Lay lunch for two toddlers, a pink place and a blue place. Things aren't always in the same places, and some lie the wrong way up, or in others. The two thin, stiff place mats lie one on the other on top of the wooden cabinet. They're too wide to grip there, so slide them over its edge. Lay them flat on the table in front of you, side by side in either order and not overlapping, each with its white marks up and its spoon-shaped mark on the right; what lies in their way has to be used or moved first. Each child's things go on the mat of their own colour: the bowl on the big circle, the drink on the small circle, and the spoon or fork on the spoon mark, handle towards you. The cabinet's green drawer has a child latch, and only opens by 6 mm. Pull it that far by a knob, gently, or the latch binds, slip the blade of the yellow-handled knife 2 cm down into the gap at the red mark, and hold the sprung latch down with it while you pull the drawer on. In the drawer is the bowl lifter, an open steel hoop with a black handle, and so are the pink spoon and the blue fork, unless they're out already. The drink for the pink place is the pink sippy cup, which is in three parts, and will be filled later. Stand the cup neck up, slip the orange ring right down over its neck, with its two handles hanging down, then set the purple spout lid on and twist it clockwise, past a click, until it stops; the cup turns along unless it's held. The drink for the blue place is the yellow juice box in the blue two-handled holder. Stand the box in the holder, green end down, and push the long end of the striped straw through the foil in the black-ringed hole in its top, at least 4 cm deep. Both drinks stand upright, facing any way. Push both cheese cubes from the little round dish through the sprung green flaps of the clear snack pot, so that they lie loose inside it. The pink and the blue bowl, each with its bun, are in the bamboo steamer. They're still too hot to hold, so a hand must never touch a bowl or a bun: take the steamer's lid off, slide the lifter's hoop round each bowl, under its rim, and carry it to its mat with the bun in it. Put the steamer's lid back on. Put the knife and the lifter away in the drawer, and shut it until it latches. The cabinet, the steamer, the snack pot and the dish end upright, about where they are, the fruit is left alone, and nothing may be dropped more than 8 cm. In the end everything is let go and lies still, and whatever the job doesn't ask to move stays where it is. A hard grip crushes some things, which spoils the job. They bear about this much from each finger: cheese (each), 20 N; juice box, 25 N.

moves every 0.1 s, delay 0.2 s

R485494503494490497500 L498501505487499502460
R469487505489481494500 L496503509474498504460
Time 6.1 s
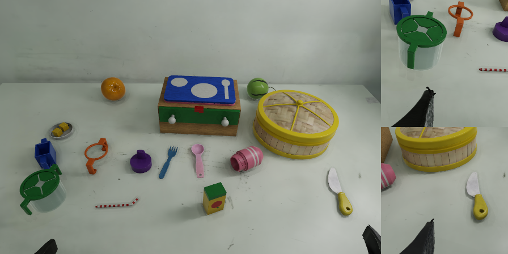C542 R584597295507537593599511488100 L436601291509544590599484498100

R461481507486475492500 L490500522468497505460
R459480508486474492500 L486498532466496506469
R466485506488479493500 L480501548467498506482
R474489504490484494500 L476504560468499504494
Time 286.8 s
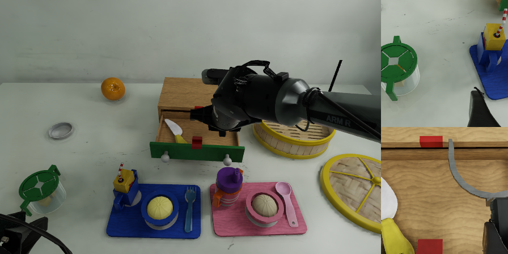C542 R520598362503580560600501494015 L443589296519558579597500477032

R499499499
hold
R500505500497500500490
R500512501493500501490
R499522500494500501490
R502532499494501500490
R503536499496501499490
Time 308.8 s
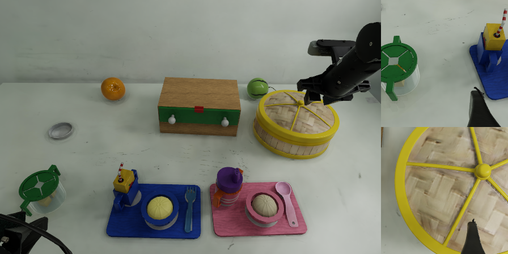C542 R577589368499585553600500501039 L443589296519558579597500477032

R488502428513492503500
R489501428513493503500
R489502428512493502500
R489503428512493502500
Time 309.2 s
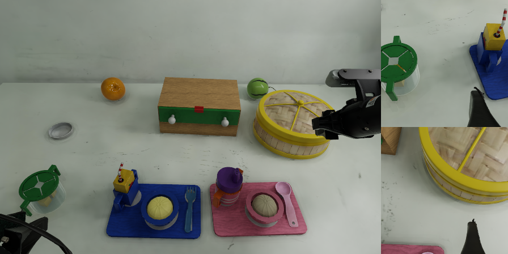C542 R573589342492577564600502510039 L443589296519558579597500477032

R490503428512493502500
R490504428512493502500
R490504434510494502500
R491506440508494502500
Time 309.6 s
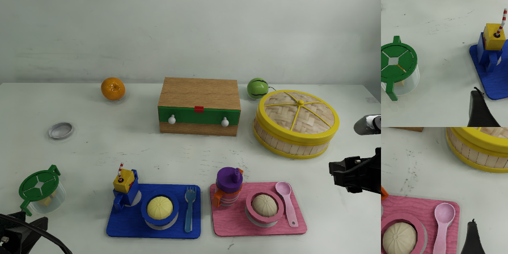C542 R570589320486567572599502517039 L443589296519558579597500477032

R494508452504496501500
R497509462502497500500
R499509478
R500508489
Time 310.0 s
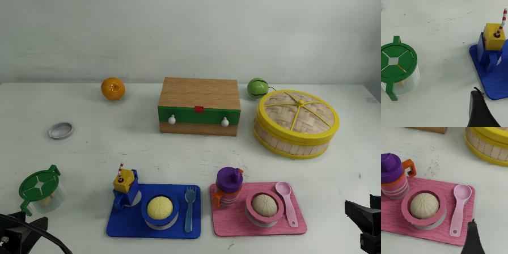C542 R567587300479556580597502525039 L443589296519558579597500477032

R500507496
R501507498
R501507498
R501507498
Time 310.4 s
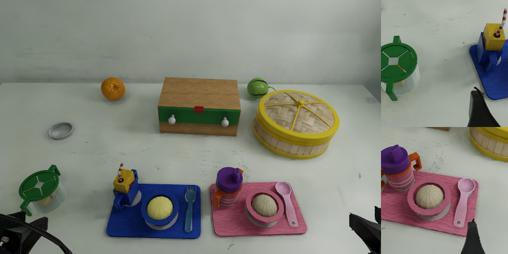C542 R567587298478555580597502525039 L443589296519558579597500477032

R500506498
R500504499
R500502500
hold
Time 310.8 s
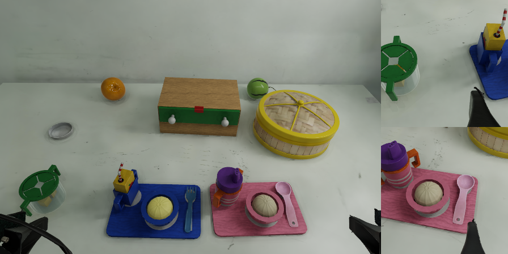C542 R568589298479557579597502525039 L443589296519558579597500477032

hold
hold
hold
hold
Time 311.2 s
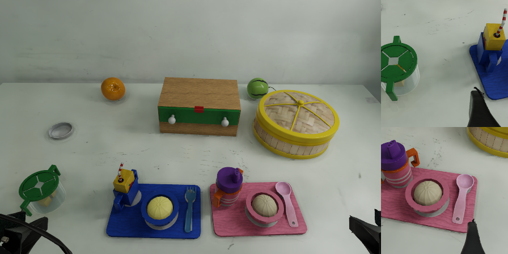C542 R568589298479557580597501524039 L443589296519558579597500477032

hold
hold
hold
hold
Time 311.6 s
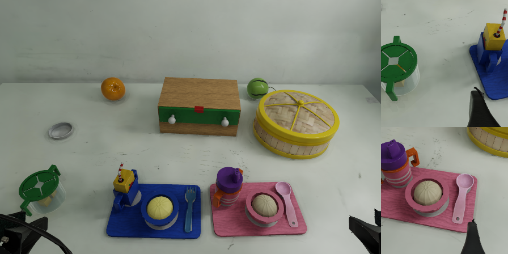C542 R568589298479557579597501524039 L443589296519558579597500477032

hold
hold
hold
hold
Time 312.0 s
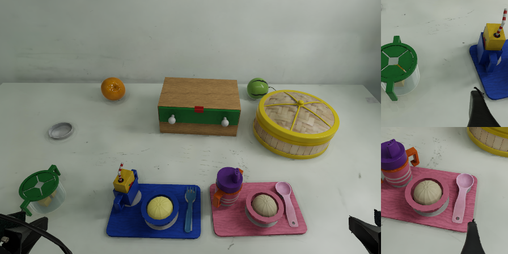C542 R568589298479557579597501524039 L443589296519558579597500477032

hold
hold
hold
hold
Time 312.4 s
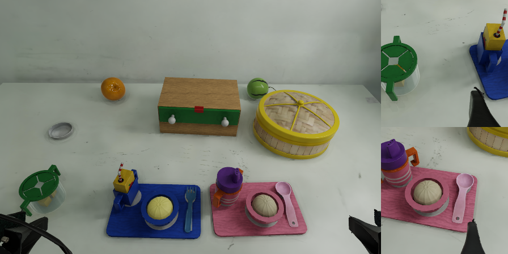C542 R568589298479557579597501524039 L443589296519558579597500477032

hold
hold
hold
hold
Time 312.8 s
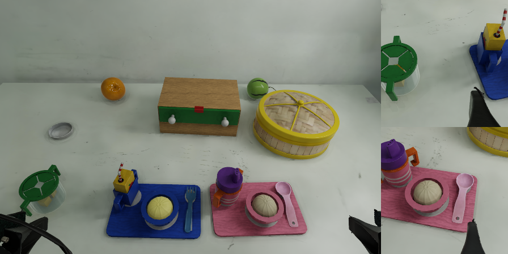C542 R568589298479557579597501524039 L443589296519558579597500477032

hold
hold
hold
hold
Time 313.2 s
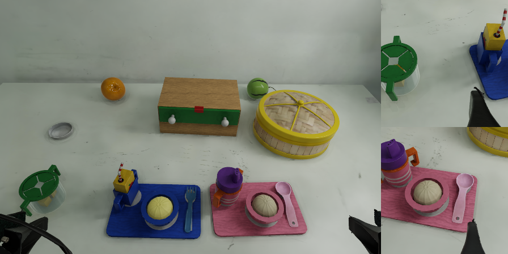C542 R568589298479557579597501524039 L443589296519558579597500477032

done
